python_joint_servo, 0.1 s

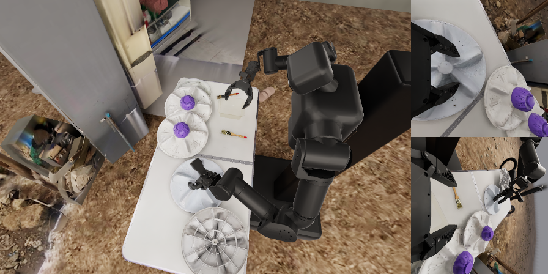R joints 40 -44 -20 -133 -12 25 58, 298 -221 171, 27 69 -67, 93 -37 0, 108. L joints 1 32 -16 -118 11 67 -18, 419 201 38, 47 -29 -83, -55 -83 -3, 80. Camera 287 567 1127, 11 -50 -86, -98 -21 0
right.servo_j([0.693, -0.774, -0.357, -2.324, -0.206, 0.440, 1.015])
right.gripper.move(0.108)
left.servo_j([0.016, 0.551, -0.284, -2.065, 0.199, 1.176, -0.315])
left.gripper.move(0.080)

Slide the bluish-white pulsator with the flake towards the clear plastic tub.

left.servo_j([0.141, 0.438, -0.246, -2.190, 0.191, 1.263, -0.192])
left.gripper.move(0.078)
